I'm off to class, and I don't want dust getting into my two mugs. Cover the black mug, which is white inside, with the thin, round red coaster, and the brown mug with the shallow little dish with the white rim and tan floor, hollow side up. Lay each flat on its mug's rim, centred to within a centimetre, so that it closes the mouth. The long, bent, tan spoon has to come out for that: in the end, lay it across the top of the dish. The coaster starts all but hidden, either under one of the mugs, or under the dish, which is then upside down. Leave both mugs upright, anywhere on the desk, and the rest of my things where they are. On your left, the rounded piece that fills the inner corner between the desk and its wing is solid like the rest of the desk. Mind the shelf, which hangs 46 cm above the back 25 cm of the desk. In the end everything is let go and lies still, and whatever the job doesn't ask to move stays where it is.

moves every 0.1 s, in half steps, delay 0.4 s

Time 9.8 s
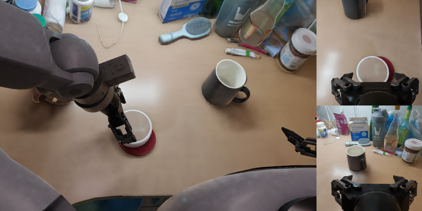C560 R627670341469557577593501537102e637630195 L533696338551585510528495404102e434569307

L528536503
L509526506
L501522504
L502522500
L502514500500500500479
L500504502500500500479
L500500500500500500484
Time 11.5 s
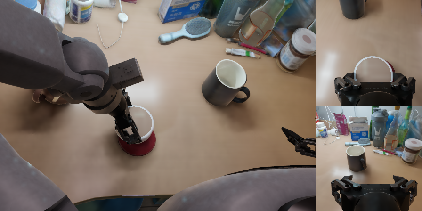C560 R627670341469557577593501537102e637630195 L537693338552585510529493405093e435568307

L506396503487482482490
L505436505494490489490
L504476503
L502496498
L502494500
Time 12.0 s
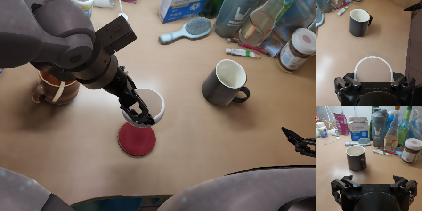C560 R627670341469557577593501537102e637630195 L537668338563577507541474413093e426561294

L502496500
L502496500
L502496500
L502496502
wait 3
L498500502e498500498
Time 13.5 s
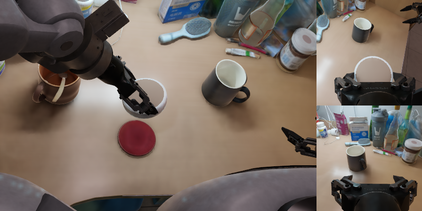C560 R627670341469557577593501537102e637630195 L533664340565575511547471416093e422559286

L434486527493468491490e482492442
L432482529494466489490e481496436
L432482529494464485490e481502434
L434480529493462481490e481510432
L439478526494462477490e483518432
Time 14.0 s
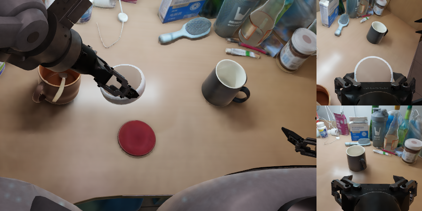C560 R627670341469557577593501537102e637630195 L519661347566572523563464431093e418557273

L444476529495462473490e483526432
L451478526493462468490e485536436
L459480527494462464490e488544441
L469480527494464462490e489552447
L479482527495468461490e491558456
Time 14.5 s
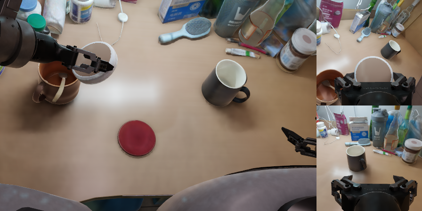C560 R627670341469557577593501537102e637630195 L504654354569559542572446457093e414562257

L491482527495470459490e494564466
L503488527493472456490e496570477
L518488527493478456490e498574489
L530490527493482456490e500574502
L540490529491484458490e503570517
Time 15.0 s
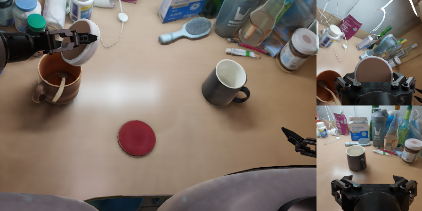C560 R627670341469557577593501537102e637630195 L499648362571536561557420480093e411576246

L552494527489488459490e505566527
L560494527490494462490e507562540
L569496522490498466490e510556550
L574498521487500469490e513546557
L580500518487502471490e513538565
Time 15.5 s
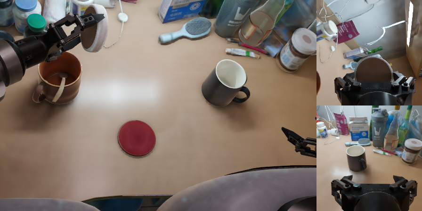C560 R627670341469557577593501537102e637630195 L507645368570515569528404493093e412591248

L583502512488504478490e516530570
L582506508489506482490e516520572
L578508505488508486490e518510572
L575512503488508490490e518502570
L567514499489508494490e519494568
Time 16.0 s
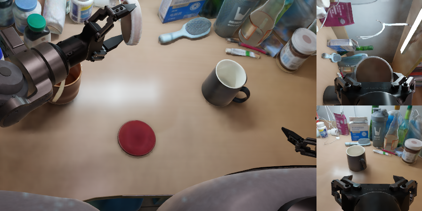C560 R627670341469557577593501537102e637630195 L527644374573503568501400503093e415603262

L560516496490510498490e519486564
L549518496492508501490e518482558
L541518499491506503490e517482552
L535520496491506503490e516480547
L527520499495504505490e515480541
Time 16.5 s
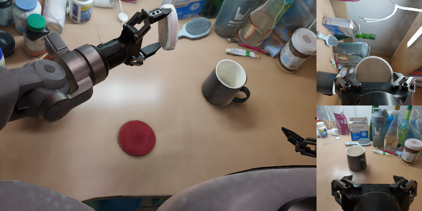C560 R627670341469557577593501537102e637630195 L545646374578503563493401514093e419604279

L520520499495504505490e513482533
L514514498495504503490e510484526
L508512499e507486517
L504508499e504492511
L500506498e502496502
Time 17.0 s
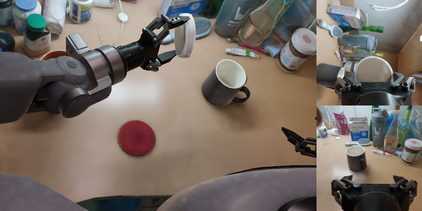C560 R627670341469557577593501537102e637630195 L554650374580509559496402520093e423599290

hold
hold
hold
hold
R491498503502498502500e502502502
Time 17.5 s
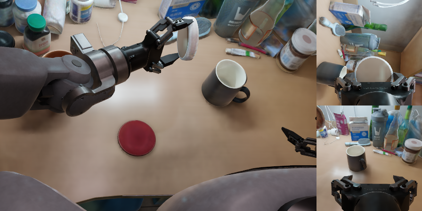C560 R627670341469557577593501537102e638631195 L555652374581510558497402521093e425597294

R470494511504496511500e507508509
R437486522506490523500e513516518
R410476529509486532500e521524530
R389464534511482541500e526528537
R375452533512478549500e531532546
R369442530511478555500e535534555
R370434524510476559500e536534559
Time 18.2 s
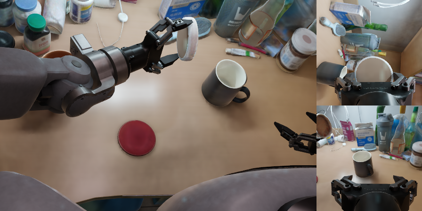C560 R615667345457548577590513542102e640633199 L555652374581510558497402521093e425597294

R375430517506476560500e539532566
R390432516502478561500e540530572
R403434512498478559500e542526574
R421448511492480556500e542522576
R435458513487484553500e539516578
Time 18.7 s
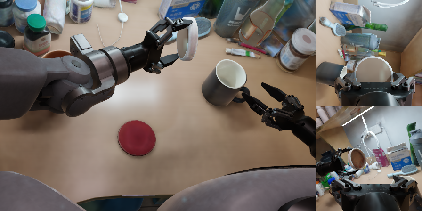C560 R583650352428510568564548560102e648640212 L555652374581510558497402521093e425597294

R448476517482486546500e538510576
R460492521481488541500e536506575
R471506525478492535500e532502571
R479520525477494528500e530498562
R486528524478496521500e527494555
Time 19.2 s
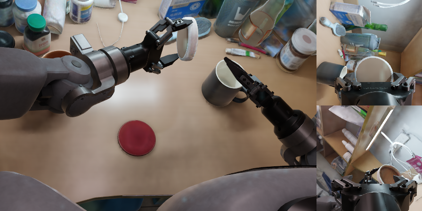C560 R564635356423473558519577561102e659645231 L555652374581510558497402521093e425597294

R492534525479498517500e522494548
R494532521482498511500e518494540
R497528516486500508500e513494529
R500518510493500503500e507496517
R498508502e503498507
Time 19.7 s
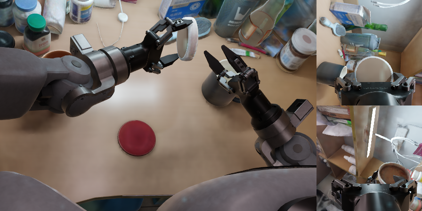C560 R560639362428467561499589546102e665645243 L555652374581510558497402521093e425597294

hold
hold
hold
hold
R490492510500500500460
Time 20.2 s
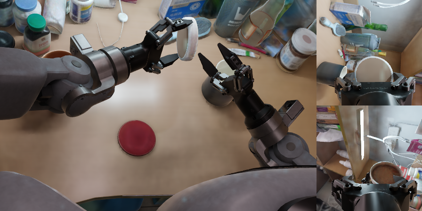C560 R560642364428469562496591541102e667645249 L555652374581510558497402521093e425597294

R484486522500500500460
R482482521500500502460
R485486518500500502460
R488490512500500500460
R494492509500500500472
R491496503500500500487
R487498502
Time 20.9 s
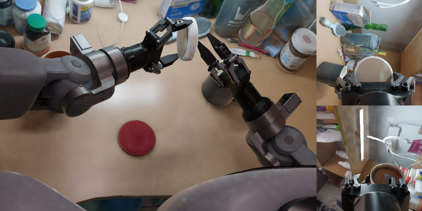C560 R557640368428469563496591540051e665646251 L555652374581510558497402521093e425597294

R486496502
R487496504
R487496502
R492498501502500500478
R498498500502500500478
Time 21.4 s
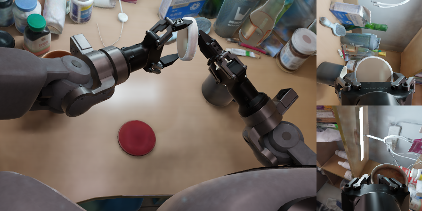C560 R554639369428469563496592540023e664648252 L555652374581510558497402521093e425597294

R502500502500502500486
R500498500500500502495
R500498500500500502495
R500498500500500502495
hold
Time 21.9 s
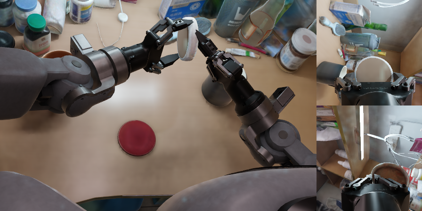C560 R553639370428469562496591540006e663649253 L555651374581510558497402521093e425597294

hold
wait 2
L500502500500500502514
L500502500500500502510
L500500500500500500508
hold
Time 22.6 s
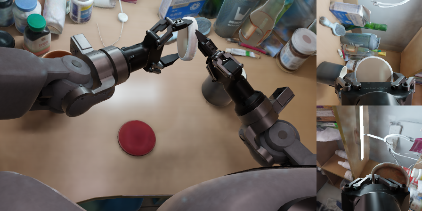C560 R553639370428469563495591540006e662649253 L555651374581510558497402521093e425597294

hold
hold
hold
L473500491
L444498484
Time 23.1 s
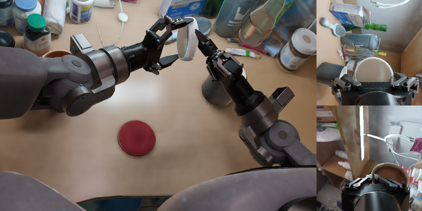C560 R553639370429469563495591540006e662649253 L555652374581510558498402521102e423596291

L431466486502502514500
L441430490503504527500e453450409
L446400493507506530500e460452402
L449402489505508529500
L472436495505504517500
L494472499
L503502494
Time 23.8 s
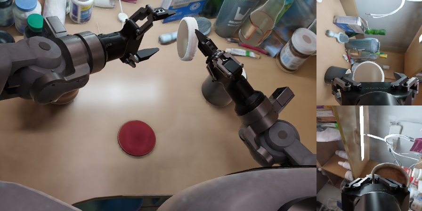C560 R553639370429469563495591540006e662649253 L539642371579523556514403520102e416589278

hold
hold
hold
hold
hold
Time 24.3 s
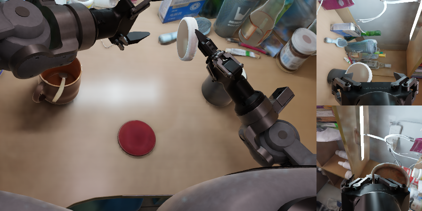C560 R553639370429469563495591540006e663649255 L536634370579528555522404517102e413584269

hold
R491494494505498497495e503498507
R465478478516488491495e508496526
R433456454529474483495e515490553
R409446427541462475495e523482577
R401454404550456466495e529470592
R406478386558450457495e533456603
R425508380563448450495e537442606
R453540382564448444495e538428600
R492574407563454440495e539416590
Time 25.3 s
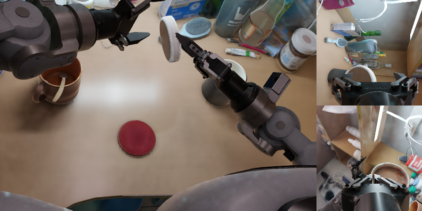C560 R536631355410471533499577564006e667644267 L536634370579528555522404517102e413584269

R527594438559462439496e538410574 L504498499
R556598471555468438500e535408557
R576594497551476442500e531412544
R582576520545484449500e528420527
R580560528536488457497e521434518
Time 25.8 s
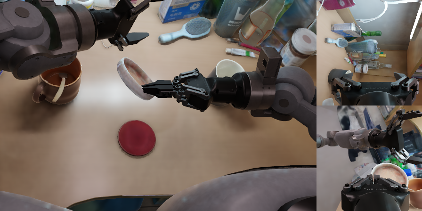C560 R529648328404524484491529595004e676626290 L536634370579528555522404518102e413584269

R564538529525492470497e514452511
R541522523515498482497e509470506
R514506511505500493497e504488503
hold
hold
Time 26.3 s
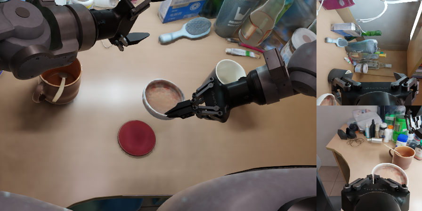C560 R548665332423563487485501599004e682611296 L536634370579528555522404518102e413584269

hold
hold
L495508493501502504500e499498496
L482528473503508517500e496490479
L462556447504514537500e491482458
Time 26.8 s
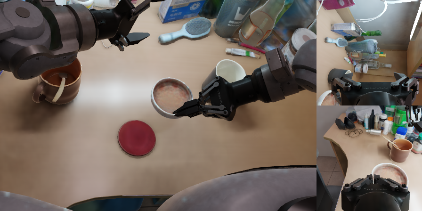C560 R549666333424564488485500599004e683608297 L536634370579528555522404518102e413584268

L439578429503516551500e490480439
L419586419506518560500e491484425
L397594417507516566500e493492413
L385586427508514568500e497506412
L385572440509510564500e502518417
L392552457510506559500e504526428
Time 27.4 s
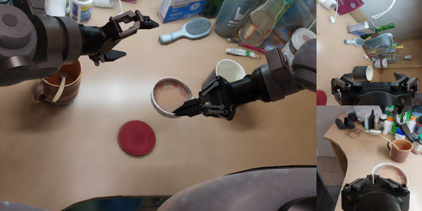C560 R549666333424564488485500599004e683608297 L524650357570553548556418509102e412582258

L408536470510504550500e506532440
L434516485510504536500e508534455
L465506492507502519500e505524472
L487502496503500507500e502510488
L498502498
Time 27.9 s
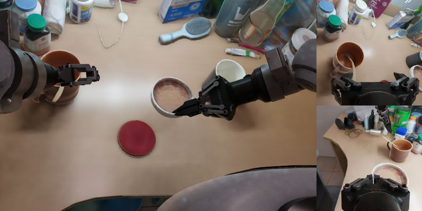C560 R549666333424564488485500599004e683608297 L492667344533580550593464497102e411584239

hold
hold
hold
L502528498500494502460
L504554499500488502460
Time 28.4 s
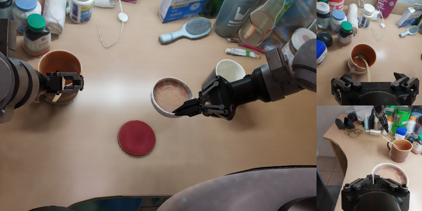C560 R549666333424564488485500599004e683608297 L489668344529581551595469496102e412587236

L506560489496494501460
L502548488496500501460
L496528497500500502460
L496514497500500502460
L498504498498500500466
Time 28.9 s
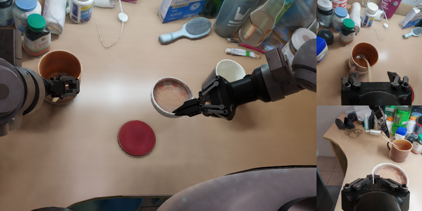C560 R549666333424564488485500599004e683608297 L491675343526581553595470500062e411584240

L498502498498500500480
L498502500500498500492
L498502500500498500492
L498502498500500500492
L495472471514500498492
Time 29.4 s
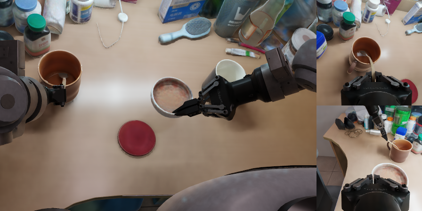C560 R549666333424564488485500599004e683608297 L490678343525581552595470500010e411583242

L493442444529500495492
L506442444536500490492
L507462459536500492492
L500478465536498494492e571478382
L496484467536498494492e565466408
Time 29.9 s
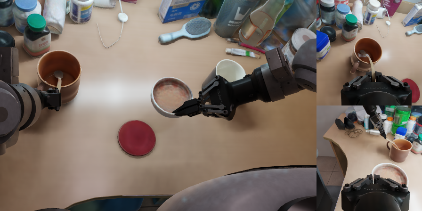C560 R549666333424564488485500599004e683608297 L488673338526575561595470497010e416588227

L476474486532500493492
L454462510532502493492
L460472518521500497492
L479498504
hold
